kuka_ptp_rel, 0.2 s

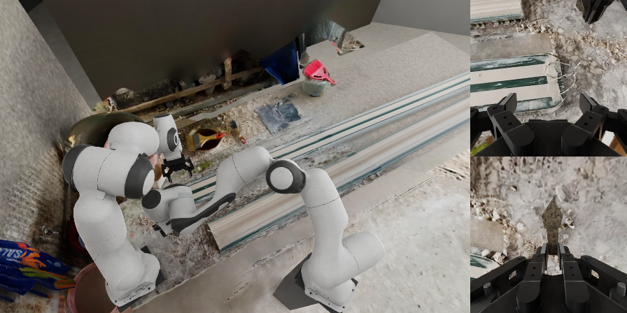R joints -26 63 63 -95 -67 117 -156, 192 279 60, 7 2 -100, -64 76 -3, 14. L joints 5 14 34 -133 -23 119 122, 397 249 108, -42 -14 -90, -33 94 0, 85. Camera -185 -21 1215, 54 1 -84, 2 -100 0

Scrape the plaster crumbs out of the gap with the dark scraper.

R: PTP_REL {A1 -4.28, A2 -0.88, A3 0.74, A4 -3.55, A5 -0.88, A6 0.58, A7 0.75}
R: GRIP(0.5)
